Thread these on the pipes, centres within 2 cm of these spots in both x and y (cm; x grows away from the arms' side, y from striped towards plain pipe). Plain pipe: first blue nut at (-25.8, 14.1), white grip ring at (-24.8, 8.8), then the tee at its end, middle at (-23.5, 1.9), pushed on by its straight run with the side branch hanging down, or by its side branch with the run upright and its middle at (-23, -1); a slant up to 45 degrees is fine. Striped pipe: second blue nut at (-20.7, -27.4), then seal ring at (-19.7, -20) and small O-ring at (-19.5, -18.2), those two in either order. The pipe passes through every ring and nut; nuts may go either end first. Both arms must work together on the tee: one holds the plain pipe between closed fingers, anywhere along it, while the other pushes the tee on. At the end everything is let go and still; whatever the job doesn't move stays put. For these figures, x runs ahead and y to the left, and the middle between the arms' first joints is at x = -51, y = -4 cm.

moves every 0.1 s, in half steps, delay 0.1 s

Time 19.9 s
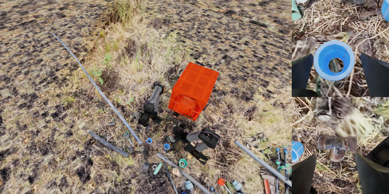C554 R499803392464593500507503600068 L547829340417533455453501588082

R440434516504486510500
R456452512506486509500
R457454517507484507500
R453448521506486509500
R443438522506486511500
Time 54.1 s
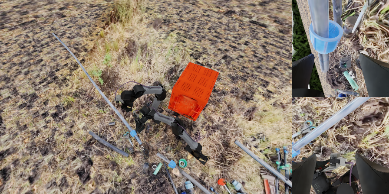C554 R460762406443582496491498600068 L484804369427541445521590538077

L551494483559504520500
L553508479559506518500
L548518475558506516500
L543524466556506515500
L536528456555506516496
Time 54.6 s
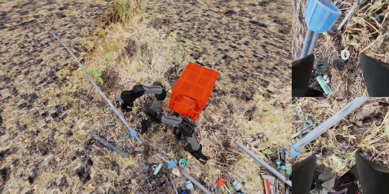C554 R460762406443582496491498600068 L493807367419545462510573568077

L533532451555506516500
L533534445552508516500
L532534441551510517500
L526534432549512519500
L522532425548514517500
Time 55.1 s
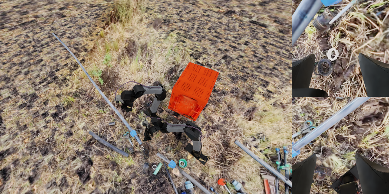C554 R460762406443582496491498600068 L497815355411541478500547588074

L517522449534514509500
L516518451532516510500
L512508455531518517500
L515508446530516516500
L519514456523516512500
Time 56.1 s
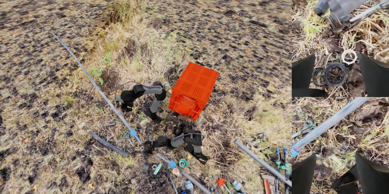C554 R460762406443582496491498600068 L498820336403525496500518598074

L523530486507510499500
L521528485506508500500
L523530483506508497500
L523528486504508496500
L521520490503508497500
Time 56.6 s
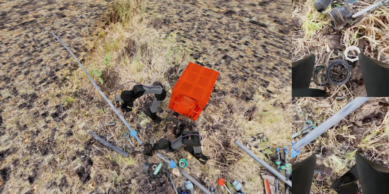C554 R460762406443582496491498600068 L498822334403523498502515599074

L521518496501506496500
L520516497501506496500
L520516495501504496500
L520516495501504496500
L516510496
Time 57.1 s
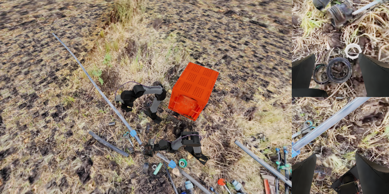C554 R460762406443582496491498600068 L500824333403525500504514599074

L507502499
hold
L500494500
L501496499
L499494499
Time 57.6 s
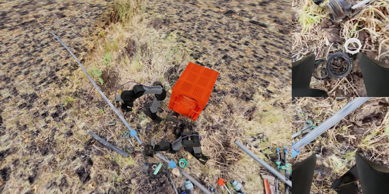C554 R460762406443582496491498600068 L501825333403525502505513599074

L499494499
L499494499
L499494499
L499494499
L499494499
L499508499497502503500
L499520499
L501534499
L508550500496502493500
L508548500496502493500
L507544501497502494500
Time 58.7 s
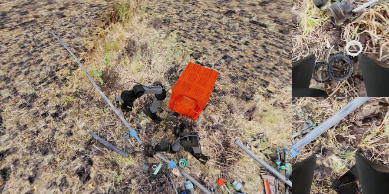C554 R460762406443582496491498600068 L500825333402520502504513599074

L507546501496502493500
L507548501497502491500
L507546501496502493500
L506542500496502493500
L506538500496502493500
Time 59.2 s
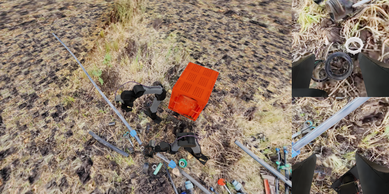C554 R460762406443582496491498600068 L500829333402521502504513599074

L506530500496502493500
L504526501497502494500
L504524501497502494500
L504524501497502494500
L504524501497502494500
L504520501496502496500
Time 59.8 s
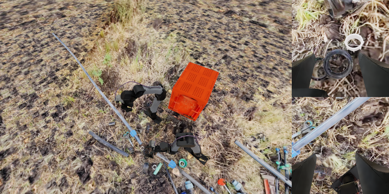C554 R460762406443582496491498600068 L501832333403522502505513599074

L503510500
L503508500
L503508500
L503508500
L503508500
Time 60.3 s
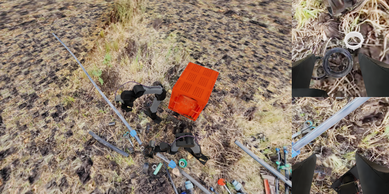C554 R460762406443582496491498600068 L501832333402522502506515599074

L503508500
L503508500
L503508500
L503508500
L503508500
L503508500
L503508500500500497482
L503510500500500497482
L504510499500500497490
L504510496
L504512496
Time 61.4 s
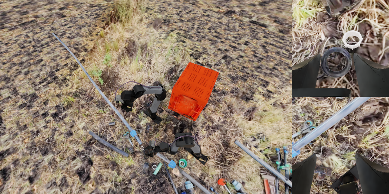C554 R460762406443582496491498600068 L501833333403522503507514599057

L507516496
L507514496
L507514496
L507514496
L507514496
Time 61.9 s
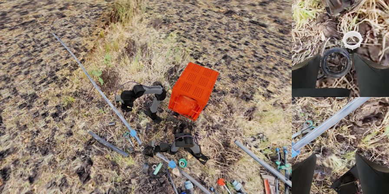C554 R460762406443582496491498600068 L501833333402521503507515599057

L507514496
L507514496
L507514496
L507514496
L507514496
L506512497
L506512497
L506512497
L504510496
L506512497
L506512497
L504512496
L506494500
L506474503497502494500
L506450514493508490500
L504426527490516490500
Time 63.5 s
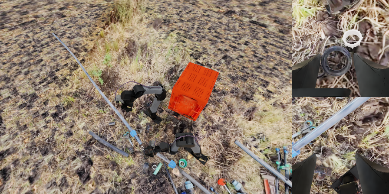C554 R460762406443582496491498600068 L502833333404528503508515598056

L495408541487524493500
L481390552487534498500
L463378556490542504500
L449364556493548510500
L442366546498536521500
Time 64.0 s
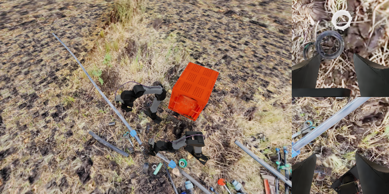C554 R460762406443582496491498600068 L508832337418555515529519594056

L446372536501524530500
L446382522503526523500
L442380515501536513500
L428372504503544517500
L426380499503550520500
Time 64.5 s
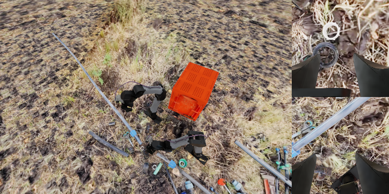C554 R460762406443582496491498600068 L503825339425560529547517587056

L442410501503554517505
L453430501503558514505
L460436502504560518505
L460436500505560526500
L466438505508560528500
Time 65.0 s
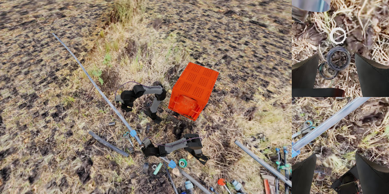C554 R460762406443582496491498600068 L501824335443565551572508569062

L469442508510560530500
L472444511510560533500
L472446511510560535500
L473446507510560538500
L470446504508556540500
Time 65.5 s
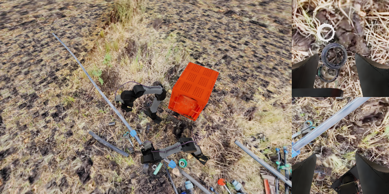C554 R460762406443582496491498600068 L505828335468562572591498542062

L463444502507542544500
L459446501505532545500
L465448501504526538500
L469452500504524533500
L469458497505522531500
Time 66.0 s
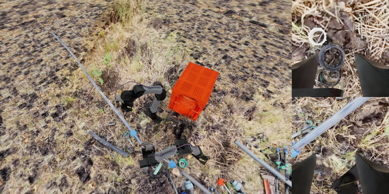C554 R460762406443582496491498600068 L507829335481557580598503521062

L470460495505520531500
L466458497504514530500
L463454497504510530500
L462450498504504527500
L463450500504502524500
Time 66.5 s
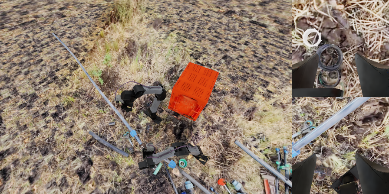C554 R460762406443582496491498600068 L508830335486554583599507512062

L465452498503500520500
L465452498503498520500
L472460500503498514500
L484470501501498510500
L487474498500498508500
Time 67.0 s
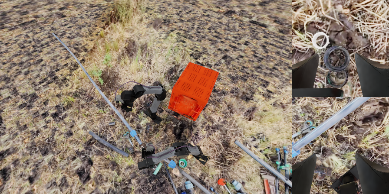C554 R460762406443582496491498600068 L504826335483552584598513512062

L493480499
L496480499
L499482499
L499484499
L500494500
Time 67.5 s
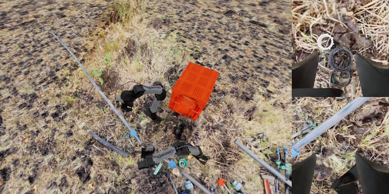C554 R460762406443582496491498600068 L503824335481552583598516512062

hold
L503506500
L503506500
L503506500
L503506500
L503506500
L503506500
L503506500
L503506500
L506520500500502497509
L508536500501502496509
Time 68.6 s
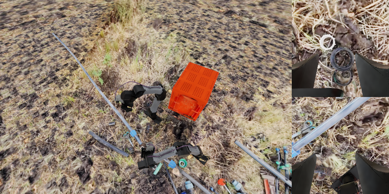C554 R460762406443582496491498600068 L503823335481552583598516513066

L508536500501502496505
L508546500
L510552502501502493500
L511558503501502493500
L511556503503502492500
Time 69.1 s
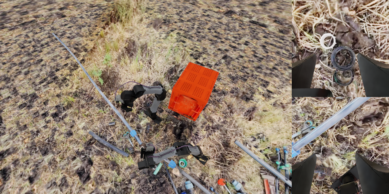C554 R460762406443582496491498600068 L503825335480552583598518512071

L511554503503502492500
L511550503501502493500
L511552503501500493500
L511554503503500492500
L514554503502502490500
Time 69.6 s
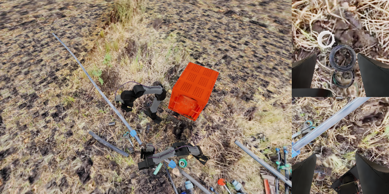C554 R460762406443582496491498600068 L502829335480552583597519512071

L514548503502502490500
L514542503502502490500
L511538503503500492500
L511538503503500492500
L513538504503500492500
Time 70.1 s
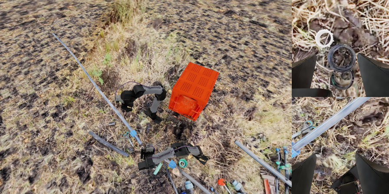C554 R460762406443582496491498600068 L502831335480552583598518512071

L514536503502502490500
L511530503501502493500
L504516501
L503504500
hold
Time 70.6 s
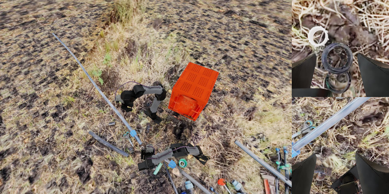C554 R460762406443582496491498600068 L504835335482552584598515512071

hold
L501502499499500499460
L500502500499500499460
L500502500499500499460
L500502500499500499460
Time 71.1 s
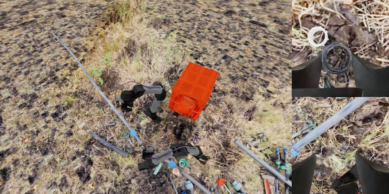C554 R460762406443582496491498600068 L504835335482551584598515512048

L500502500499500499460
L500502500499500499460
L497480497496498499490
L494460494492496497490
L486436489482490496490
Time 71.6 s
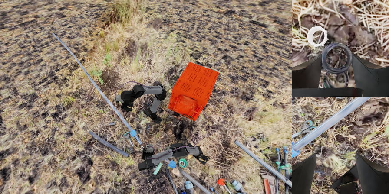C554 R460762406443582496491498600068 L505835335483552584598512512048

L472412483473484498490
L459392478462478501490
L451374484458472505490
L452376494455470505490
L456386498455468505490
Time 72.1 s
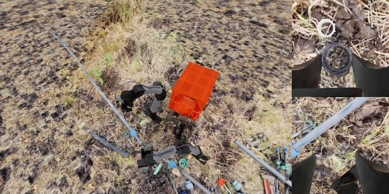C554 R460762406443582496491498600068 L501825331478570568597510521048

L459398498453466507490
L463402500453466509490
L469406500452464514490
L473406498450464518490
L480410494453464521490
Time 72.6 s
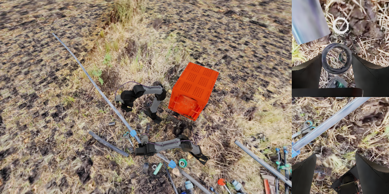C554 R460762406443582496491498600068 L497817332471587540593516532048

L486416491455462522490
L494424489456460524490
L507436490456460521490
L511442492456460521490
L510442493456460524490
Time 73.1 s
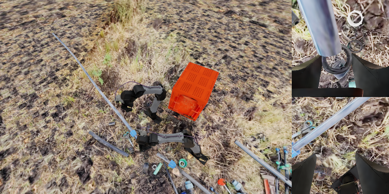C554 R460762406443582496491498600068 L496812332459591507585535541048

L509440492456460526490
L509438492456460526490
L511436489456460526490
L510438487456460529490
L509444492459462529490
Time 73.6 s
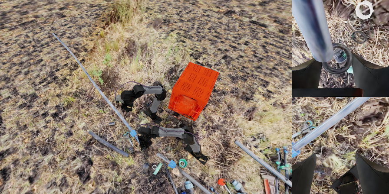C554 R460762406443582496491498600068 L497808333453584474573554542048

L506452497460464528490
L503462500467470524490
L499472499479478518490
L494468497489486517490
L492462500494490517490
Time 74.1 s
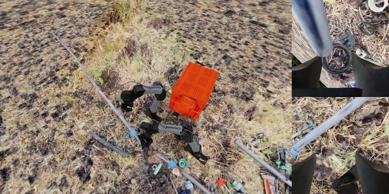C554 R460762406443582496491498600068 L499806332453574452563566540048

L491464503497494514490
L490466507498496513490
L491470508500498511490
L496478507501498507490
L499488504
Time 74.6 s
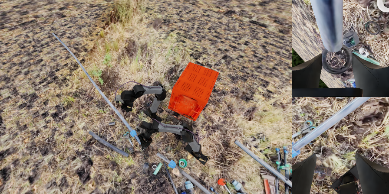C554 R460762406443582496491498600068 L498803332450571450559570540048

L499490501
L500494500
hold
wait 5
L486502511501502501490
L476506521501504501490
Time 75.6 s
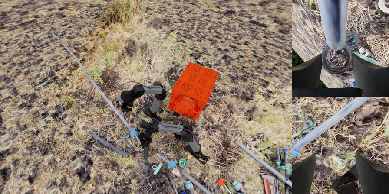C554 R460762406443582496491498600068 L497802333450570450558570541048

L469514525
L480532520497504494490
L486542517496504490490
L489536517497502491490
L487528518499502493490
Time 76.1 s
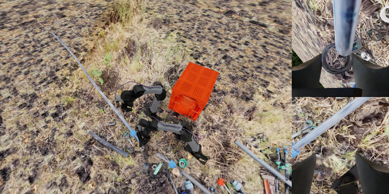C554 R460762406443582496491498600068 L493800336447570451557572541048

L489526517497502494490
L489528517497500494490
L491530514497500494490
L493526515
L494524520
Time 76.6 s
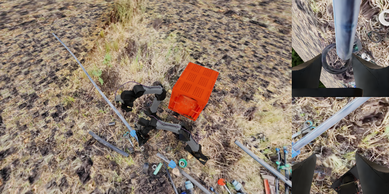C554 R460762406443582496491498600068 L492800338448569451557572540048

L494524520
L494524520
L494524520
L494524520
L493524518
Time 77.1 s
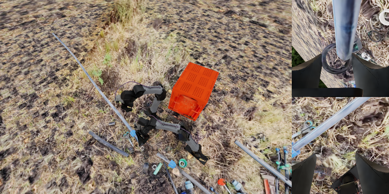C554 R460762406443582496491498600068 L492800338448569449557572539048

L493524518
L496522516506502497490
L496520516506504497490
L498514513506504497490
L501500493
